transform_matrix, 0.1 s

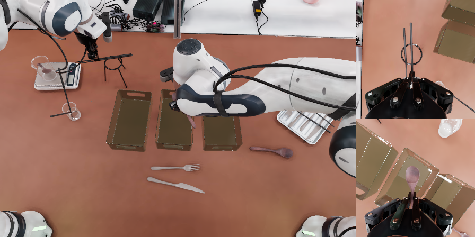R 454 -32 122, -1 -1 -100, 49 -87 0, 10. L 666 345 172, 2 1 -100, -98 -21 -2, 5. Camera -5 5 961, 45 -1 -89, 1 -100 2
right matrix: 0.874 0.486 -0.012 0.454 0.486 -0.874 -0.010 -0.032 -0.016 0.003 -1.000 0.122; gripper: 0.010
left matrix: 0.214 -0.977 0.017 0.666 -0.977 -0.214 0.012 0.345 -0.008 -0.019 -1.000 0.172; gripper: 0.005

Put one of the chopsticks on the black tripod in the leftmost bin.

right matrix: 0.894 0.447 0.003 0.448 0.447 -0.894 -0.002 -0.008 0.002 0.003 -1.000 0.106; gripper: 0.000
left matrix: 0.222 -0.975 -0.007 0.660 -0.975 -0.222 0.006 0.342 -0.008 0.005 -1.000 0.174; gripper: 0.000
